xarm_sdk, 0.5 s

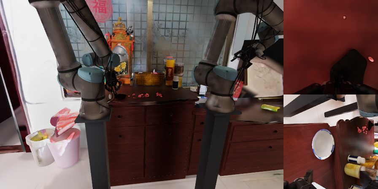R 322 -667 324, 15 73 -67, 15 65 74, 88. L 266 256 138, 0 -22 -98, 0 -98 22, 9. Camera -715 199 445, 95 -13 -30, -13 -99 1
right.set_servo_cartesian([322.4, -666.7, 323.9, 132.1, -0.4, 167.8])
right.set_gripper_position(850)
left.set_servo_cartesian([266.4, 255.7, 137.8, 167.5, 0.0, 0.2])
left.set_gripper_position(90)

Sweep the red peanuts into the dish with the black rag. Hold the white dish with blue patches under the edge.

left.set_servo_cartesian([279.4, 258.7, 138.1, 167.3, -0.2, 0.4])
left.set_gripper_position(1)
